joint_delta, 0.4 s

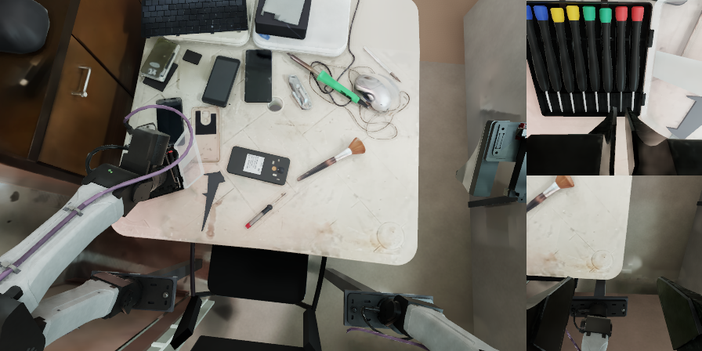R joints -10 85 110 -87 -5 -10, 274 -350 321, 48 0 -88, 3 -100 1, 87. L joints -16 87 46 -31 -12 -35, 272 248 39, 35 11 -93, 35 -94 2, 9. Camera 157 -6 766, 20 2 -98, 7 -100 -1

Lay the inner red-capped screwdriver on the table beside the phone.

L494516480537498494499
